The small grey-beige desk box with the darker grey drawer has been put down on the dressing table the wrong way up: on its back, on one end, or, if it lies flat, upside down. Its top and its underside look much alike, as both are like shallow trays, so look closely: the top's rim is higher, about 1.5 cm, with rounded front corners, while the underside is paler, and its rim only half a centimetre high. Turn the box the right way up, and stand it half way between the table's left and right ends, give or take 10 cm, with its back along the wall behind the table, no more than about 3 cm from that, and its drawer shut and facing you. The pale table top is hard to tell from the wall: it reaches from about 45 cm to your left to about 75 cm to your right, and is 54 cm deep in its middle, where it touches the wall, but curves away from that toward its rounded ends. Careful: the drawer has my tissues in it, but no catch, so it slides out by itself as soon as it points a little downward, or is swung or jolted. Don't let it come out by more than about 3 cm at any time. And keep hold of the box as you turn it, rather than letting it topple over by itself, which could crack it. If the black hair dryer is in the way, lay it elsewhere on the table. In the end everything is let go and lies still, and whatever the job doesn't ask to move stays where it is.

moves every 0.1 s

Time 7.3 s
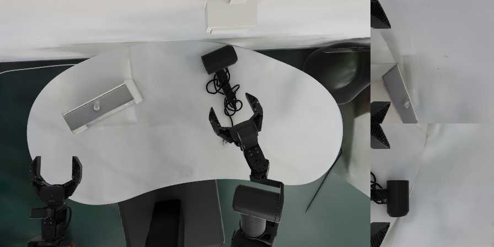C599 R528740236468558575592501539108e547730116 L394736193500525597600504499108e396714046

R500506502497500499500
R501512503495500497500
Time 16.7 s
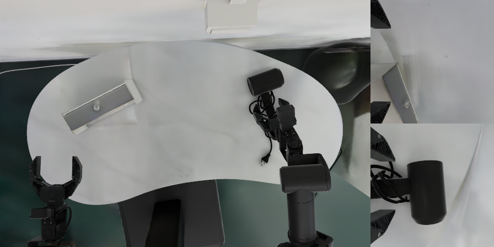C599 R569774226486585551596500527079e578707115 L394736193500525597600504499108e396714046

R488447494503488494500
R475454494502484492509
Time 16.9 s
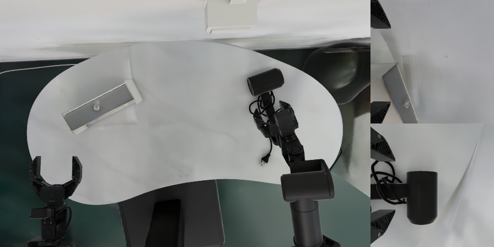C599 R566765224485585550594495535079e581703114 L394736193500525597600504499108e396714046

R467463495502482492509
R462472497502483493512
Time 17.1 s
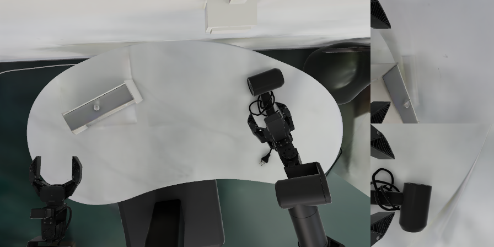C599 R560759223484586549588490546086e584698115 L394736193500525597600504499108e396714046

R463479497501485494507
R465481499501487495500
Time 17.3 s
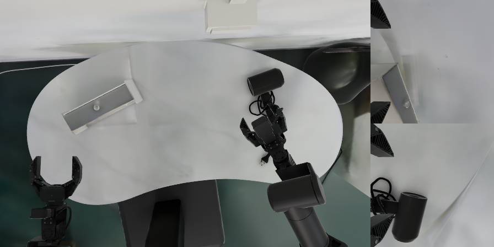C599 R553756221484587546583487554091e585696118 L394736193500525597600504499108e396714046

R465481502502487495506
R463482502502487496506e505482521
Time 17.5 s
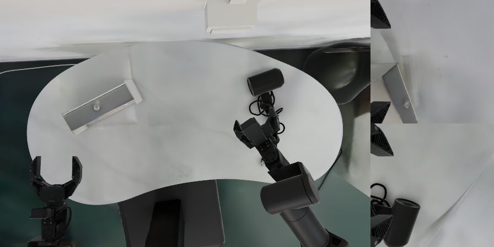C599 R547754221483588545578484561093e586693122 L394736193500525597600504499108e396714046

R461482501502488496505e504482524
R475485503503492497500
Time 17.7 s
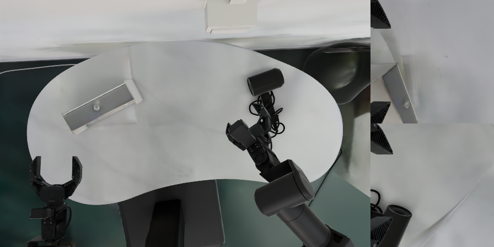C599 R540752221482588544573482566096e587690126 L394736193500525597600504499108e396714046

R473487503502491497505
R466487502502490496500
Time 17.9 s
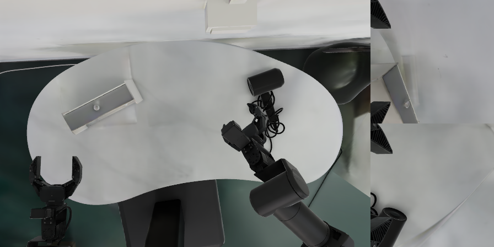C599 R536751220483589542568480570098e587689129 L394736193500525597600504499108e396714046

R459484502503488496500
R470486503503492499500e497491520
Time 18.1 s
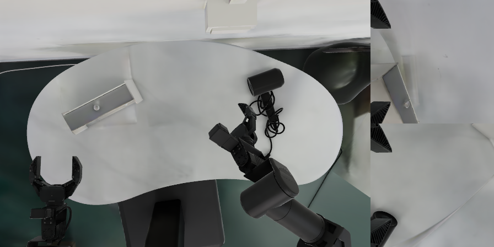C599 R529749220482589542563478575101e586688134 L394736193500525597600504499108e396714046

R470488504502492499505e495492522
R468488504502491497500
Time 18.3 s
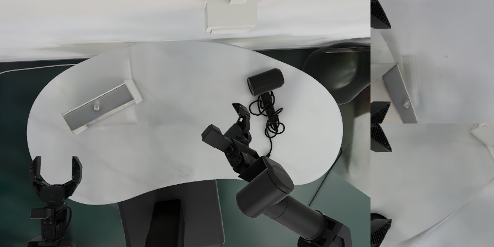C599 R525748220482590541558476578103e584687138 L394736193500525597600504499108e396714046

R458487503502489497500
R467488502502492499500
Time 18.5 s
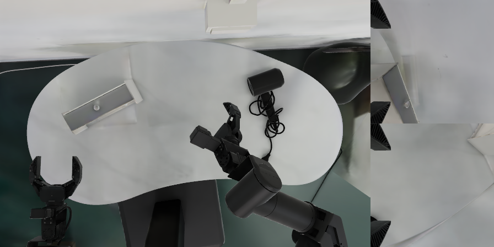C599 R518747220482590540553475581105e581689144 L394736193500525597600504499108e396714046

R467489503503492499500e489496522
R464490502502490498500e487489528
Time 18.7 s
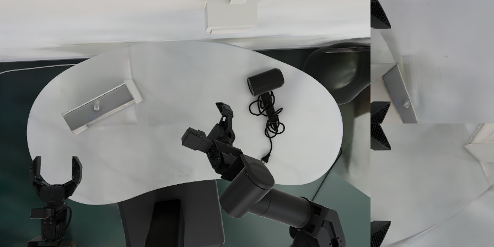C599 R512747220481590539548474584105e579688148 L394736193500525597600504499108e396714046

R459489502502489498500
R472489504502493498500
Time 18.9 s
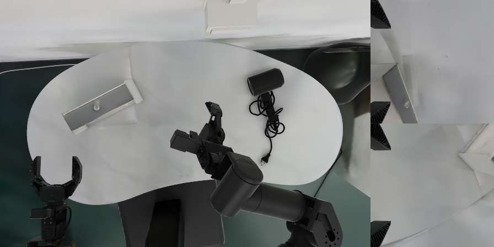C599 R505746220481590538542473587105e576686154 L394736193500525597600504499108e396714046

R470491503502493499500e486487524
R465491504502491498500
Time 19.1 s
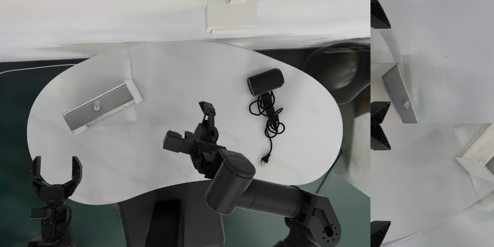C599 R500745220481591537538472588105e573684159 L394736193500525597600504499108e396714046

R458491502502489498500
R470492502502493499500
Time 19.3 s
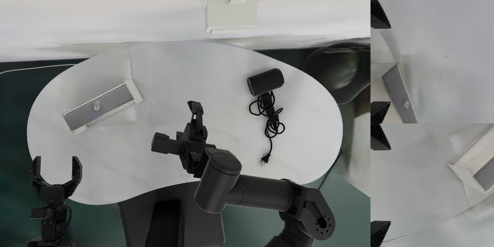C599 R493745220480591536531471590105e569683164 L394736193500525597600504499108e396714046

R471493501502493498500e482487520
R466493501502491497500e477485524
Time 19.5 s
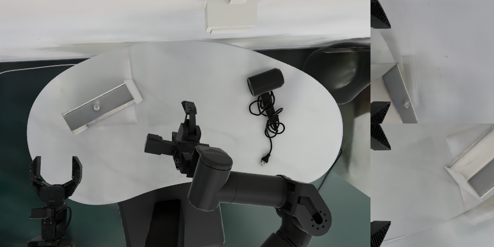C599 R489745220481591536526470592105e565681168 L394736193500525597600504499108e396714046

R458492502502489498500
R470493502501493499500
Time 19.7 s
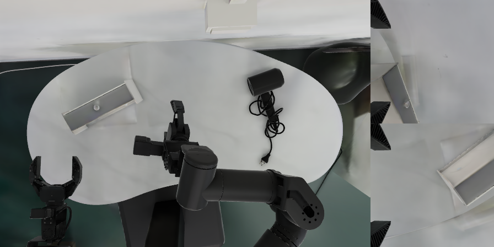C599 R482744220480592535520469593105e561679172 L394736193500525597600504499108e396714046

R470494500501492499500
R465495500501490498500e475482518
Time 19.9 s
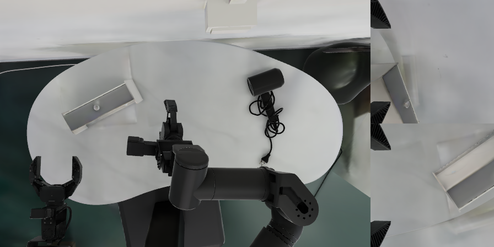C599 R476744220480592534515469594105e556677175 L394736193500525597600504499108e396714046

R458495499502489498500e470478520
R472494501502493498500
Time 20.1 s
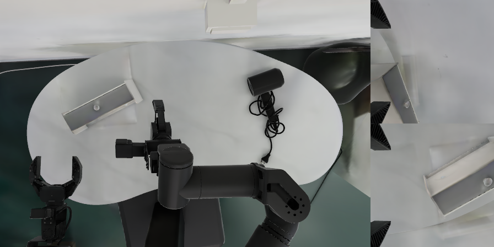C599 R469744220479592533508468594105e551673179 L394736193500525597600504499108e396714046

R472495501501492498500
R465497500501490498500
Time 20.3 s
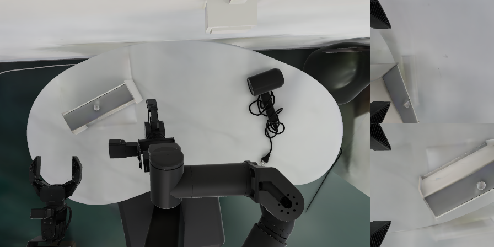C599 R465744221480592532502468595105e547671181 L394736193500525597600504499108e396714046

R458497499502489498500
R471497499501492498500e477476509
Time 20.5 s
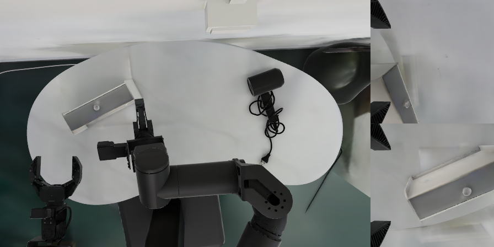C599 R457745220479593531495468594105e541668184 L394736193500525597600504499108e396714046

R472497499501491498500e476473508
R467496504502490497500
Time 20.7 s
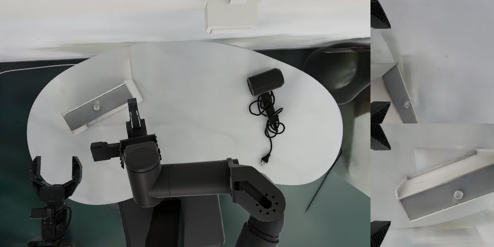C599 R452745221479593530489467594105e536663185 L394736193500525597600504499108e396714046

R460499499502488497500
R472498499502491499500
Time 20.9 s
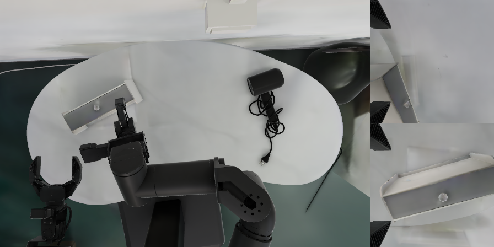C599 R445745221479593530482467592105e530661187 L394736193500525597600504499108e396714046

R474500498501491498500
R471501500501490497500
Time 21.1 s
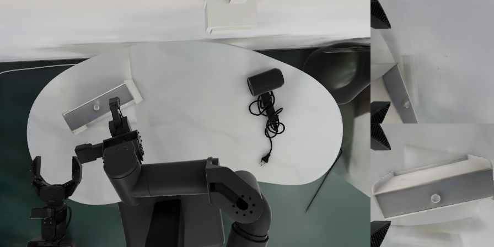C599 R441746221479594529476467591105e526659187 L394736193500525597600504499108e396714046

R469500498501490498500
R476500499501492499500
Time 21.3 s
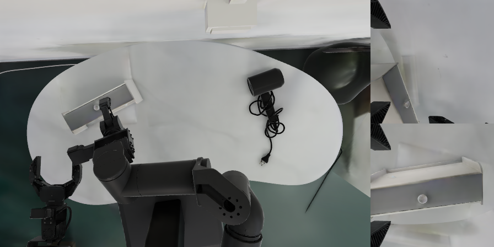C599 R436747221479594528470467589105e521657187 L394736193500525597600504499108e396714046

R483499499501494499500
R486499498500495499500
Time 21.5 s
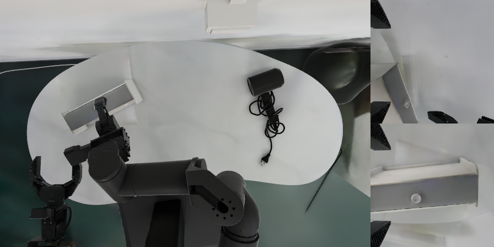C599 R433748221479594527466467588105e518657187 L394736193500525597600504499108e396714046

R486499498500495499500
R486499498501495500500
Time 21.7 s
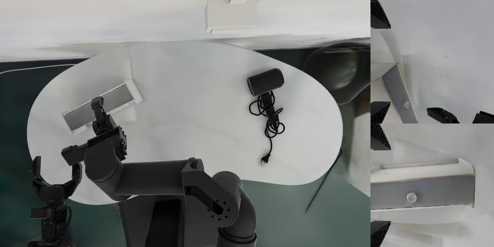C599 R431748222480594527463467587105e516656187 L394736193500525597600504499108e396714046

R488498497500495500500
R489499497500496500500
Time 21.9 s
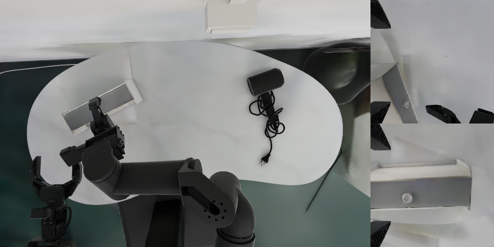C599 R430748221479594526461468586105e515656187 L394736193500525597600504499108e396714046

R489498499501496500500
R488499497500496499500
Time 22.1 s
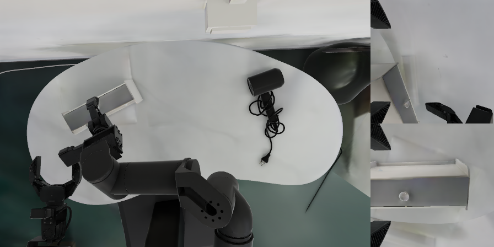C599 R428749222480594526459468585105e514656187 L394736193500525597600504499108e396714046

R490498498500496500500e495504500
R492497498e499505500
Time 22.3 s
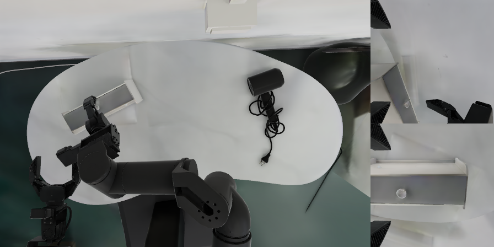C599 R427749222479594527457467584105e513656187 L394736193500525597600504499108e396714046

R496499495
R497498495
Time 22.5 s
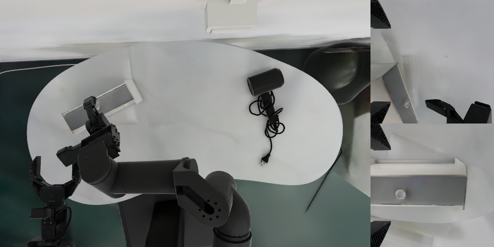C599 R427749222479594526457467584105e513657187 L394736193500525597600504499108e396714046

R497497496
R497497499
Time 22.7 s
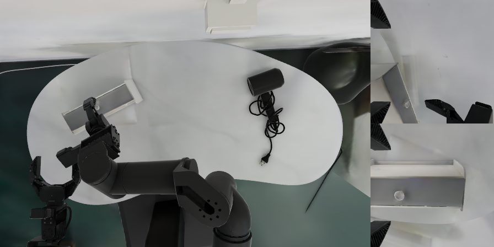C599 R426749221479594526457467584105e513657187 L394736193500525597600504499108e396714046

R498498499
hold
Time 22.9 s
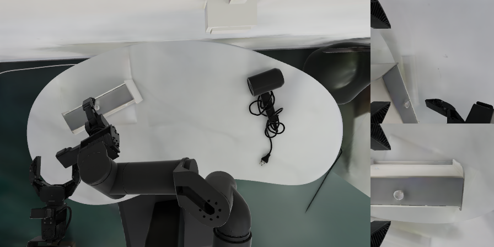C599 R426748221478594526457467584105e513657187 L394736193500525597600504499108e396714046

hold
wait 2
R497507501500501500500
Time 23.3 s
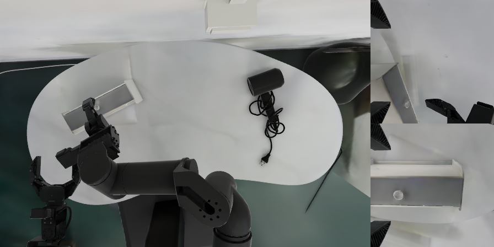C599 R426748221478594526457467584105e513657187 L394736193500525597600504499108e396714046

R493515502
R491525502500501499500
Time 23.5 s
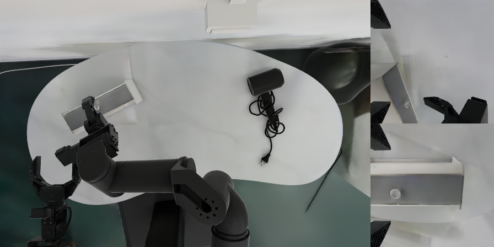C599 R424751222479594526458467584105e511659187 L394736193500525597600504499108e396714046

R490530502
R492531503e489527497
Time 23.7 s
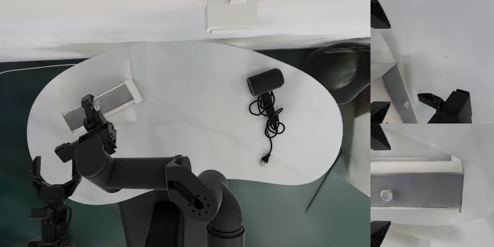C599 R423757224479594527457466584105e508663187 L394736193500525597600504499108e396714046

R494529504e493528497
R496526500
